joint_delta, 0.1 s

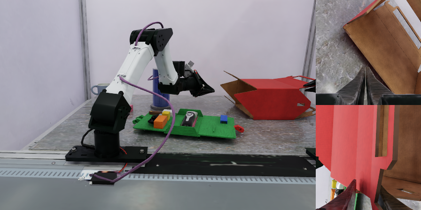R joints -39 101 52 -4 -72 21, 353 -377 130, 74 63 -24, 2 -37 -93, 17. L joints -24 139 81 55 34 -43, 504 -42 86, 54 -84 -4, -58 -40 71, 0. Camera -551 157 300, 96 4 -26, 4 -100 0

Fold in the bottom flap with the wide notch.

R510413528358563450499 L499483485478511484500
